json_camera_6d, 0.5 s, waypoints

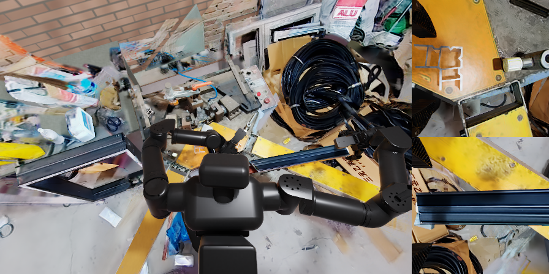R 726 59 1096, 10 29 95, -17 -94 30, 101. L 163 69 1261, 25 2 97, 75 62 -21, 87. Camera 1241, -1 -31 -95
{"right": {"position": [0.726, 0.059, 1.096], "rotation": [-0.981, 0.189, 0.041, -0.168, -0.938, 0.304], "gripper": 0.101}, "left": {"position": [0.163, 0.069, 1.261], "rotation": [0.608, -0.782, -0.137, 0.753, 0.623, -0.210], "gripper": 0.087}}

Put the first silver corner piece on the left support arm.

{"right": {"position": [0.726, 0.059, 1.096], "rotation": [-0.981, 0.188, 0.041, -0.168, -0.938, 0.303], "gripper": 0.100}, "left": {"position": [0.176, 0.055, 1.265], "rotation": [0.615, -0.776, -0.142, 0.747, 0.630, -0.213], "gripper": 0.047}}
